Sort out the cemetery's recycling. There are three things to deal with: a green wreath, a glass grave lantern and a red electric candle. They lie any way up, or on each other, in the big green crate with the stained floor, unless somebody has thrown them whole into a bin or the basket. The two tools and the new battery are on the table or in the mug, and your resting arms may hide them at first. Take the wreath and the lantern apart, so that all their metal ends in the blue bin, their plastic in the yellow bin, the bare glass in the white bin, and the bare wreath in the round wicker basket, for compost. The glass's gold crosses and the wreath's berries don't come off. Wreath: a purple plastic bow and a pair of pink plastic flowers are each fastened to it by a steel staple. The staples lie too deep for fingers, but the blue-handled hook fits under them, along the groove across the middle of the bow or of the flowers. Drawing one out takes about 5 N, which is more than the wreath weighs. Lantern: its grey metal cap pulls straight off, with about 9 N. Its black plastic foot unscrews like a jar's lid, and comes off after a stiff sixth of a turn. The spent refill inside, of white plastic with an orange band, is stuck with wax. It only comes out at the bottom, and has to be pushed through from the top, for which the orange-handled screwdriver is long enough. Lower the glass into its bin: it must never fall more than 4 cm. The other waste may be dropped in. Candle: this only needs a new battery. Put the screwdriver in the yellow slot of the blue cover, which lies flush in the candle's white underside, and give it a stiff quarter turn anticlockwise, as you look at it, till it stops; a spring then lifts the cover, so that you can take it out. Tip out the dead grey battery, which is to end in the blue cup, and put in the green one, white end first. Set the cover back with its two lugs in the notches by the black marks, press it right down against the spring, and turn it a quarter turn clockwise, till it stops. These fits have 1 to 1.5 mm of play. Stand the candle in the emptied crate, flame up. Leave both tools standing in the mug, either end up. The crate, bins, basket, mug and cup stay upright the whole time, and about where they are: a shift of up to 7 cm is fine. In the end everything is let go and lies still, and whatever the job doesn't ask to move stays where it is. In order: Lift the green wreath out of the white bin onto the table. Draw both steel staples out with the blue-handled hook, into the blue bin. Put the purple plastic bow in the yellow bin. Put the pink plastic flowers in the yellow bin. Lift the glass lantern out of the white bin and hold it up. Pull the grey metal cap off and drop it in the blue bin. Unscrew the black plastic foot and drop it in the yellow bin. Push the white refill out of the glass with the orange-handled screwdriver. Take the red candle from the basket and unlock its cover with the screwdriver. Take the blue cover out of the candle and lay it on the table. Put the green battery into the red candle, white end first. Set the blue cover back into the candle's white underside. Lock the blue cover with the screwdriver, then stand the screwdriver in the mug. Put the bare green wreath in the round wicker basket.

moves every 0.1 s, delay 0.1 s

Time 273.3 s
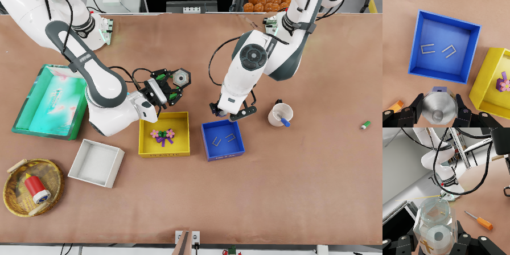C571 R490689366572520567555543428055e375620404 L529714337491600499407491465050e594604432

R492479517520494489490 L503536472499517496490
R492478514519494489490 L500533464499516497490
R491477513519494490490 L498531457499516497490
R491476513519493490490 L497531455499516497490
R486476511521492490490 L497538456500514497490
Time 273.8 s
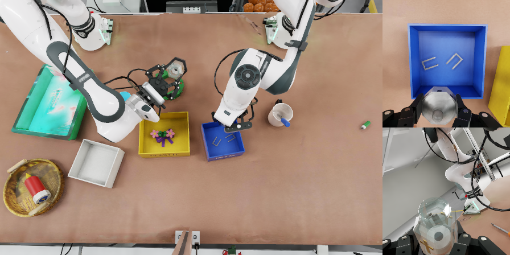C571 R485686373565497576567549444055e373628398 L533726330497600500401497485050e589610425

R482474510524491489490 L496544459500513497490
R486477506521493491490 L495537468501510498490
R481476501522492491490 L493540476501507499490
R476474499524491490490 L492543482501505500490
R469470498527489489490 L492533486500504501538
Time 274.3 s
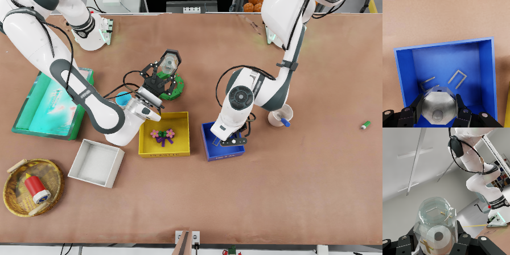C571 R478682377555475580578549462055e371636393 L534738322501600500400501495050e584619417

R466470496528488488490 L492523487500503502538
R475475495522491491490 L492501487500503502538
R487480495516495494490 L492485487500502503532
R496483496510497498490 L493477488500502503519
R500483498507498499490 L496481492501502502506
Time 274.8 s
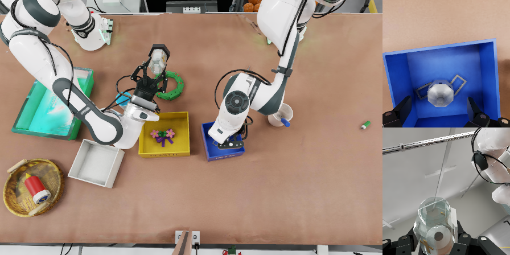C571 R469678376543453577586546480055e369646388 L533742320502600499400502496085e582622416

R501482500506498500490 L499483494
R501483500506498500490 L500486495
R500484501506498500490 L500487495
R500485501506498500490 L500489495
R500485501506498500490 L500490495
